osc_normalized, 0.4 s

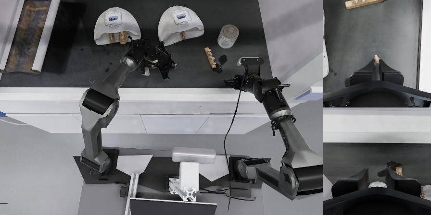R 332 -249 97, 53 4 -85, -6 100 1, 29. L 417 20 47, 18 -51 -84, -98 -17 -11, 7. Camera -44 40 852, 31 2 -95, 5 -100 0

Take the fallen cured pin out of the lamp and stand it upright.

[0.000, 0.000, 0.000, 0.000, 0.000, 0.000, 0.33, 0.005, 0.002, 0.007, 0.006, 0.002, 0.006, 0.95]
